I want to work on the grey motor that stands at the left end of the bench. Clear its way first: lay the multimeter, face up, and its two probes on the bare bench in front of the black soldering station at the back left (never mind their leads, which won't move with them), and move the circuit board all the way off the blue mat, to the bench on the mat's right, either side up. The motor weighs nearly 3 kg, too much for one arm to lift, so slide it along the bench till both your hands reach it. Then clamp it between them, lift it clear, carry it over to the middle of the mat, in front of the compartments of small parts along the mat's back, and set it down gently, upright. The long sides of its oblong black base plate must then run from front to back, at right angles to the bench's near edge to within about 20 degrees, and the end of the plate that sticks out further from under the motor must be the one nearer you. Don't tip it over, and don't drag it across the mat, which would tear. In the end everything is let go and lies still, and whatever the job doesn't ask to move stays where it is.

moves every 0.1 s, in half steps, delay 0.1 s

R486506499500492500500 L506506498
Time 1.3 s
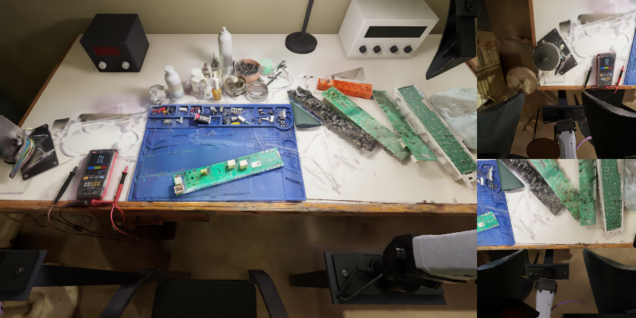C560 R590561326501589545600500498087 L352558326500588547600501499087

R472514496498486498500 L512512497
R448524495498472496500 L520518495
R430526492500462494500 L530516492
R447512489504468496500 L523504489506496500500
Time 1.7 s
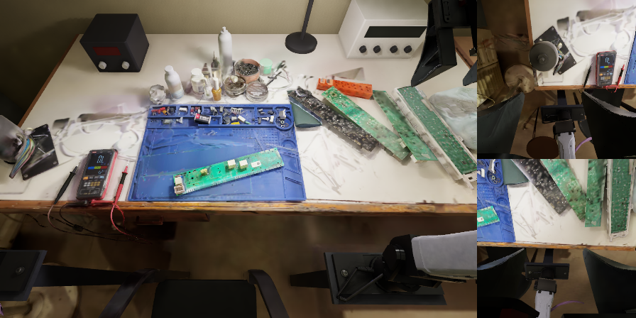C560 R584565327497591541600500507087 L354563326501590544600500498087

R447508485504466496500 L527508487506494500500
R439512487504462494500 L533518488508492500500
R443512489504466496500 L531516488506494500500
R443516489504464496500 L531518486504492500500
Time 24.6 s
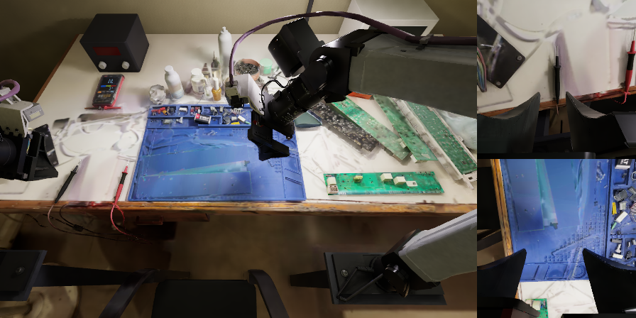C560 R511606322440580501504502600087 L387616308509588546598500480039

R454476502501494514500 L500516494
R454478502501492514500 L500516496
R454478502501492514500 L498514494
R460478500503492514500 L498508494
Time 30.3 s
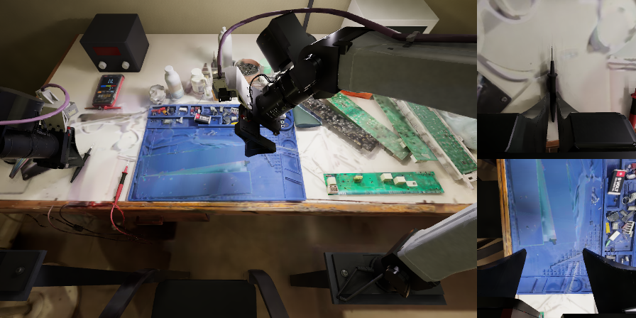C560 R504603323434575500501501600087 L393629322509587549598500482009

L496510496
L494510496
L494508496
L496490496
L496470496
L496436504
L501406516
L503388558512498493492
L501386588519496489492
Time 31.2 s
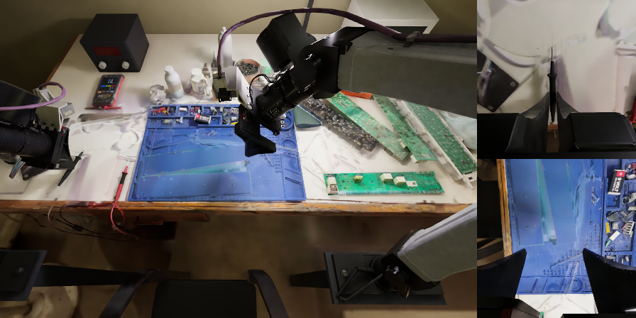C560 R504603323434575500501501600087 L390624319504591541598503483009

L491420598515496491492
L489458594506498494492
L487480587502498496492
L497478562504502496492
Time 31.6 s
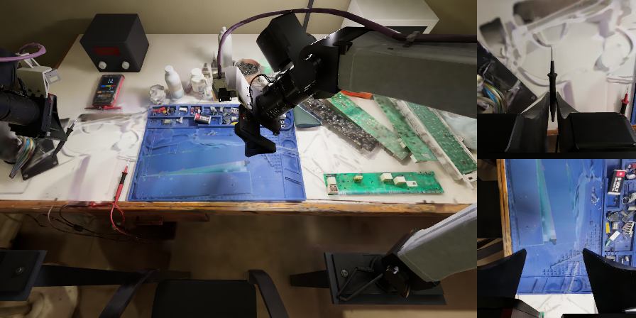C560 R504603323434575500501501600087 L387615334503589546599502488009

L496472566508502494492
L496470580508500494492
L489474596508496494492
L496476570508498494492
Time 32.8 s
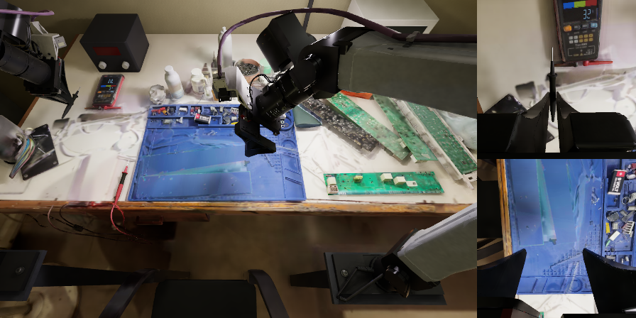C560 R504603323434575500501501600087 L378615366500589546600502496009

L492480566506498496492
L492478574506498496492
L487478593506496494492
L483502585506496496492
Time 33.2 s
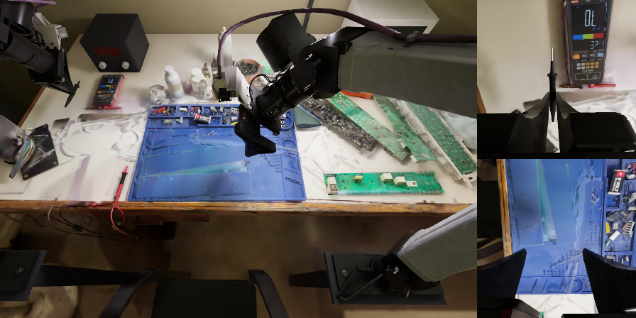C560 R504603323434575500501501600087 L375616377498589546600502499009

L486520579506496496492
L495516554506500496492
L502522536506500496492
L506518528508502496492
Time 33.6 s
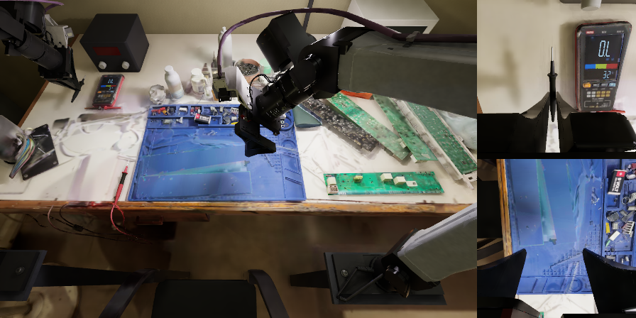C560 R504603323434575500501501600087 L371623386497589545600502502009

L507512520506502496492
L506524506
L506532502
L506524500
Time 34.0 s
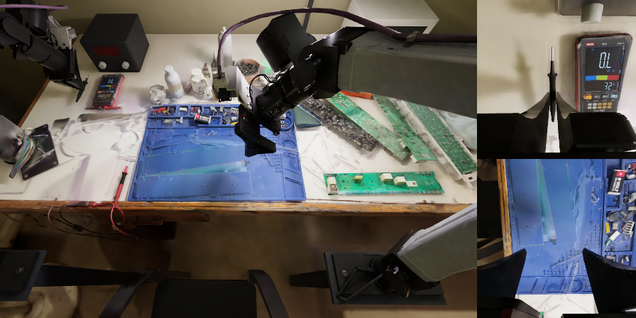C560 R504603323434575500501501600087 L371625389497587548600502502009

L506524498
L506520500
L506520500
L506518498
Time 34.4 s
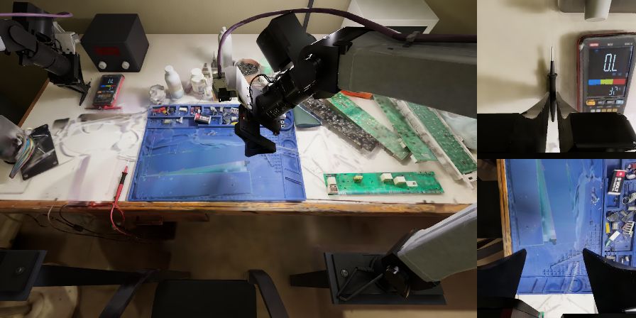C560 R504603323434575500501501600087 L371629390497587549600502502009

L506518494
L506518492
L504518492
L506518492
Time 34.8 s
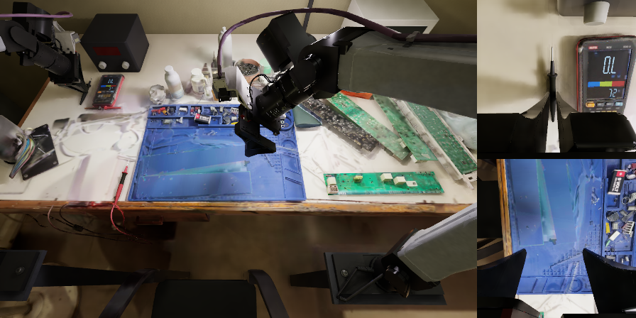C560 R504603323434575500501501600087 L371629390498587549600502502009

L506506492
L504496492
L506496492
L506496494
L506496494
L506496494
L506496494
L506496494
L506496494
L506496494
L506496494
L506494498
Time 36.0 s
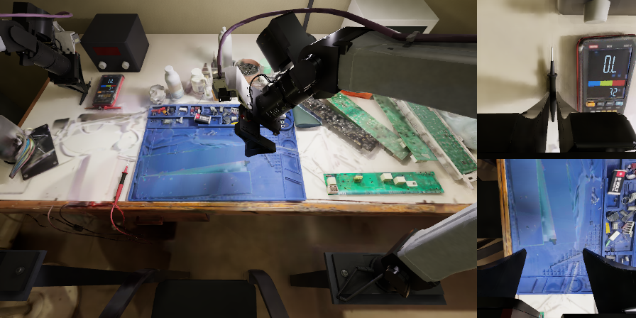C560 R503603323434575500501501600087 L371629390498587549600502502009

L506494500
L506494500
L506496500
L506496500
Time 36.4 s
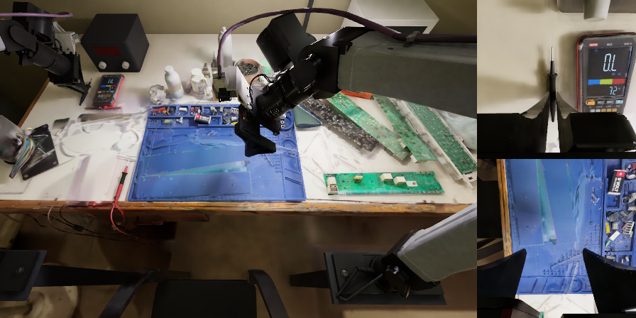C560 R503603323434575500501501600087 L371629389498588548600502502009

L504496500500500498519
L504496498500500498519
L504496502502500498514
L504494504
L504494504
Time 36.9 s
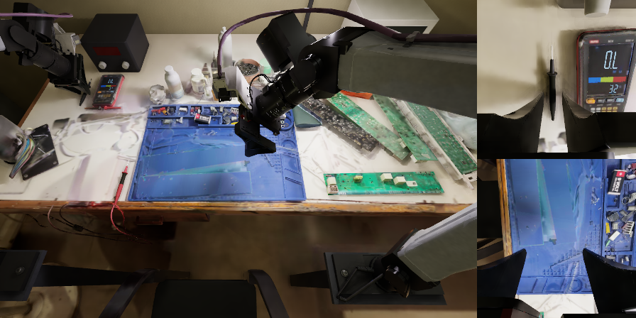C560 R503603323434575500501501600087 L371629388498588547600502501027

L504494504
L504474504
L504454504
L506422508
L507388522512500497500
L519376511516500497500
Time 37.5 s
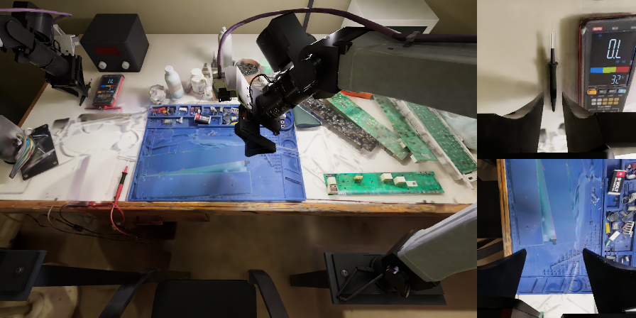C560 R503603323434575500501501600087 L371627385498591541600502501027

L530380492518502497500
L544400466518502497500
L555418451518502497500
L565444437514502497500
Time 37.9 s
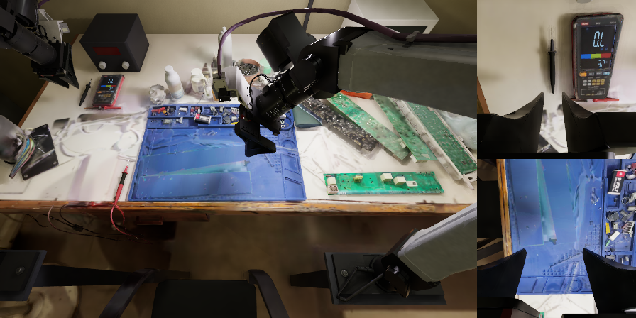C560 R503603323434575500501501600087 L373616381499590543600501500027

L551462455510500499500
L543468454510498499500
L541468450512496501500
L548464436512498501500
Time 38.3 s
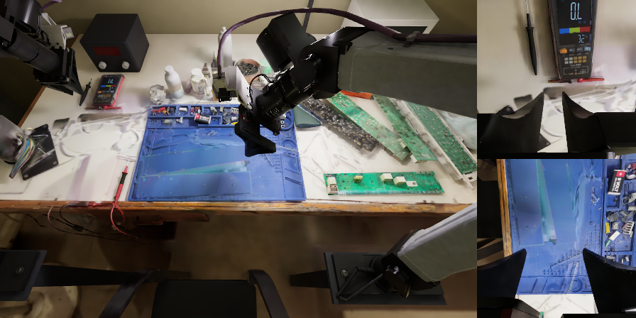C560 R503603323434575500501501600087 L381615371501590543600500498027

L540458458514498501500
L540460458514496499505
L541466452514496499505
L550470435512496501500
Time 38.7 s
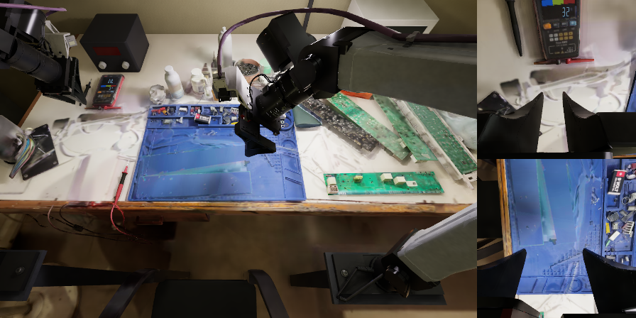C560 R503603323434575500501501600087 L387614362501590543600500496030

L540466456512496499500
L538466458514496499500
L539472450512494499500
L546474436512496501500
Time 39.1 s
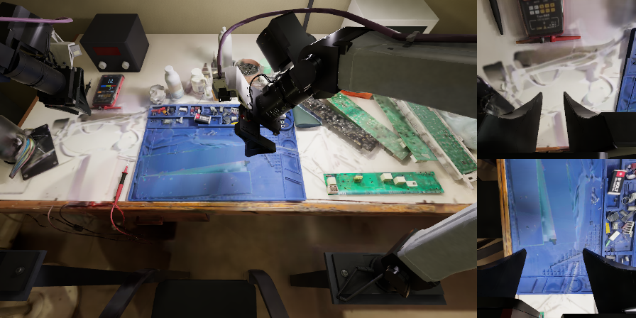C560 R503603323434575500501501600087 L394614352502590543600501495031

L538470456512496499500
L534472458514494499500
L537476450512494499500
L546478434512496499500
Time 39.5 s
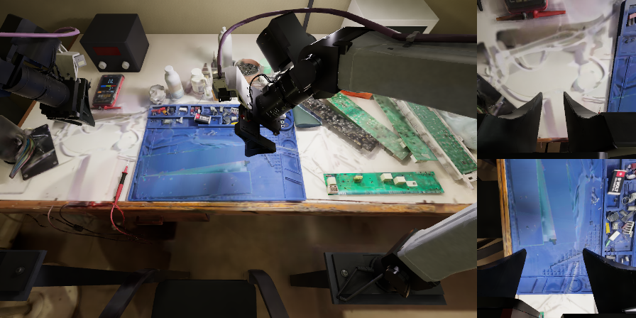C560 R503603323434575500501501600087 L400614342502590544600501494031

L536474456512494497500
L533476454512492497500
L535480448510492499500
L544482432510496499500
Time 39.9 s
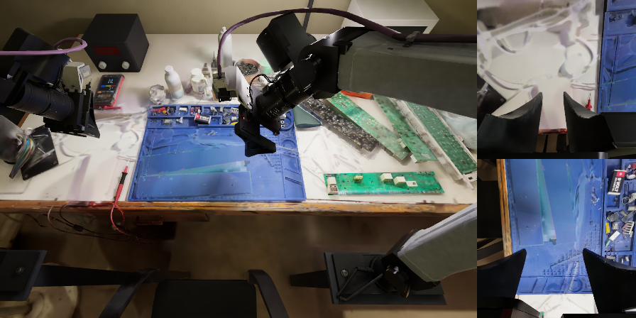C560 R503603323434575500501501600087 L406613332502590544600502492031

L533478454512494497500
L531478454512492497505
L533480448512492497505
L544482436510494497500
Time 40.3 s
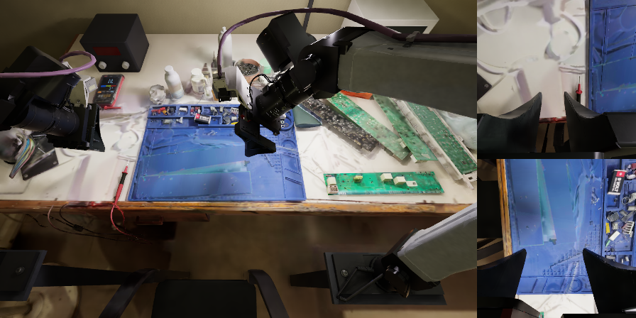C560 R503603323434575500501501600087 L413613322502590544600502491035

L530482456510492497500
L526490465512492495500
L522498469512492495500
L524502467510494495500
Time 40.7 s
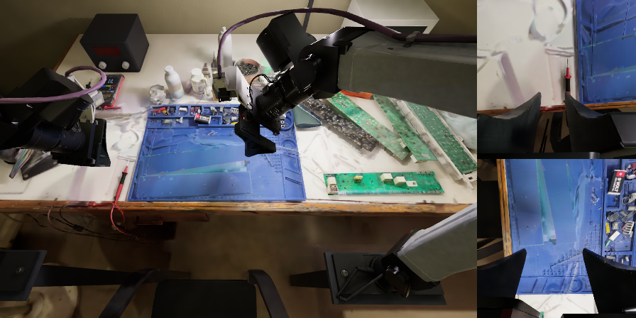C560 R503603323434575500501501600087 L418614313501590544599503490036

L523498475512494495500
L519494485512492495500
L512498495512494495500
L508504500510494495500
